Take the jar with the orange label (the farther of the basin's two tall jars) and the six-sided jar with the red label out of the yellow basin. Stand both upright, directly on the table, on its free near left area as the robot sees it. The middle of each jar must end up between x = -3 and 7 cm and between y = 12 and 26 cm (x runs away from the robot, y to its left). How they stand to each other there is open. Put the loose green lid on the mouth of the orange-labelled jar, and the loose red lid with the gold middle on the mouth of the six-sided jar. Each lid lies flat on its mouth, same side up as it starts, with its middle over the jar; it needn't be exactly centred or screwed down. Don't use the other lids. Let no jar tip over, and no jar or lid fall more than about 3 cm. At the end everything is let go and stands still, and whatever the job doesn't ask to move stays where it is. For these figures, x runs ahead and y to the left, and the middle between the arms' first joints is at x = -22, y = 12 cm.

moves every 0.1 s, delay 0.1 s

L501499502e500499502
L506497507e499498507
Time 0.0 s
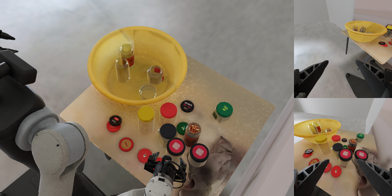C559 R525768343522560577596499473083e436744276 L351767482577557529536498407083e300712386

L512493514500500498500e499495514
L519490521500500497500e499493521
L524488526500499497500e500490528
L531486530500499496500e501488533
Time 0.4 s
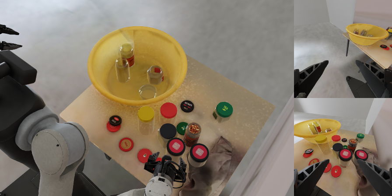C559 R525768343522560577596499473083e436744276 L357763488578555530537498407083e300710392

L536486533499499496500e504486539
L542487535497499497500e507484544
L547487536496498498500e512482547
L552488535496498498500e517480549
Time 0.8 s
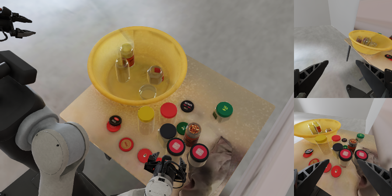C559 R525768343522560577596499473083e436744276 L373756503581551530538494408083e302704409

L557491533495498499500e522478550
L561496530494498501500e528478551
L564499525494497502500e534477549
L566503520493497504500e540478546
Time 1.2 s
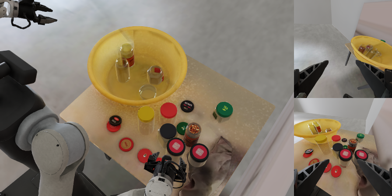C559 R525768343522560577596499473083e436744276 L398752516581551530542486410083e312695429

L568506514493497506500e546478544
L567508509493497507500e551477539
L566513502493497509500e555479534
L564516496494497511500e559481528
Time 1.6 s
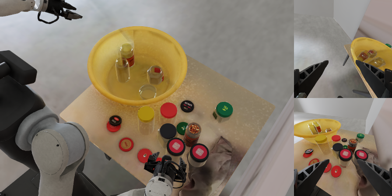C559 R525768343522560577596499473083e436744276 L427754521575561528548480414083e332686446

L561519489495497511500e560483522
L557521484496497512500e561485516
L552522479496498513500e561488510
L547521475497499513500e559490504
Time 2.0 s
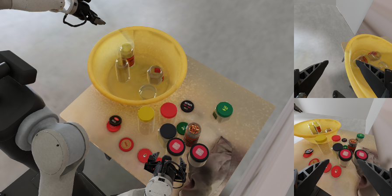C559 R525768343522560577596499473083e436744276 L452762515563574526555482418083e357679454

L541521473498499513500e556491499
L536519471499499512500e553493495
L531517471500499512500e548495492
L526516472500500511500e543497490
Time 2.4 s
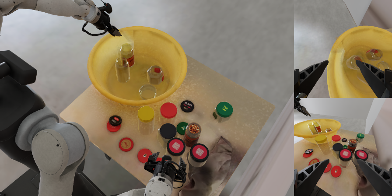C559 R525768343522560577596499473083e436744276 L469769503548584525559490420083e379675453

L522514474500500509500e537498490
L516512477500500508500e530499490
L512509481501500507500e524499491
L508506487501500505500e517500493
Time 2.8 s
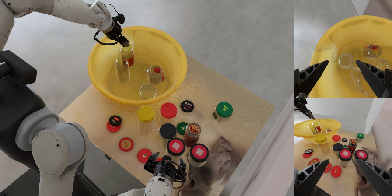C559 R525768343522560577596499473083e436744276 L478774493537589525560497420083e393674450

L504504492500500503500e510500496
L500502498e504500498
hold
hold
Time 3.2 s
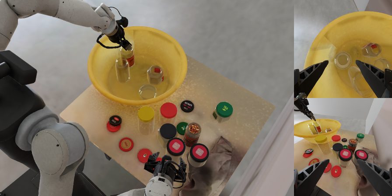C559 R525768343522560577596499473083e436744276 L479776490534591525560500420083e397674448

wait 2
L502505500
L505508501
L505511501
L504510502
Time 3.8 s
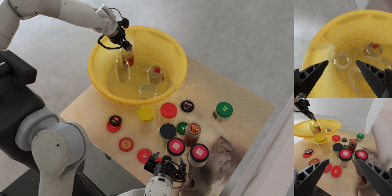C559 R525768343522560577596499473083e436744276 L480778490534591525560500420083e399676447

L502511501e510503496
L501511501e510501495
L500510501
L500510501
